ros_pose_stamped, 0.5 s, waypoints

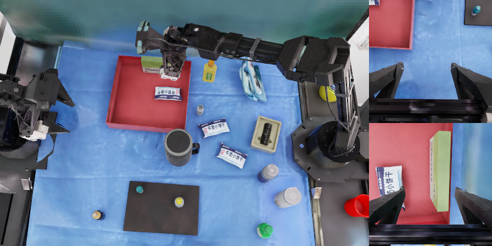R 246 39 104, 17 34 -92, 98 -6 16, 66. L 1 261 236, 1 -52 -85, -100 1 -2, 64. Camera -272 -29 942, 35 0 -94, 3 -100 1
right_pose: {position: {x: 0.2460, y: 0.0388, z: 0.1043}, orientation: {x: -0.703, y: -0.684, z: -0.184, w: 0.062}}
right_gripper: {position: 0.0662}
left_pose: {position: {x: 0.0006, y: 0.2608, z: 0.2358}, orientation: {x: 0.674, y: -0.687, z: 0.197, w: 0.189}}
left_gripper: {position: 0.0643}

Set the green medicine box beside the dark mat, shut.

right_pose: {position: {x: 0.2522, y: 0.0425, z: 0.1163}, orientation: {x: -0.701, y: -0.681, z: -0.198, w: 0.069}}
left_pose: {position: {x: 0.0006, y: 0.2608, z: 0.2359}, orientation: {x: 0.674, y: -0.687, z: 0.197, w: 0.189}}
left_gripper: {position: 0.0654}
